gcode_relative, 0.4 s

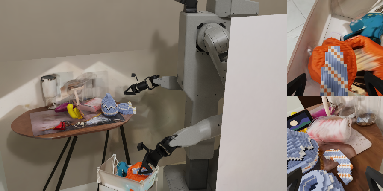R 441 -255 107, 94 -3 -35, -15 -94 -30, 89. L 398 330 -108, 62 -23 -75, -35 -94 1, 85. Camera 563 1790 832, -11 -93 -34, -99 12 0

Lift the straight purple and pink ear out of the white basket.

T2 G91 G1 X6.8 Y0.7 Z-6.8 A0.1 B-0.2 C0.1 S65.7
